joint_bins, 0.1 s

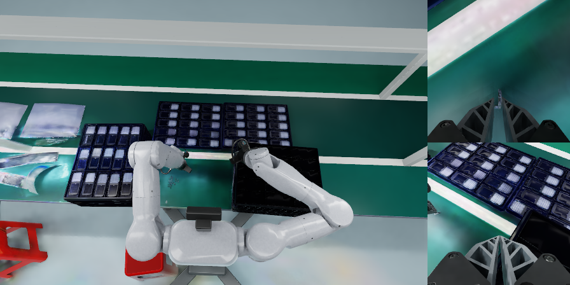R joints -2 -18 7 -129 127 48 -45, 418 -135 279, 53 29 -80, 48 -88 0, 0. L joints 156 86 -96 -94 -145 8 -5, 426 151 21, 17 -11 -98, -54 -84 0, 8. Camera -80 -26 1338, 46 1 -89, 3 -100 1

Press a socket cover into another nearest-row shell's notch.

128 128 128 128 128 128 128 0 130 128 128 129 128 127 128 20
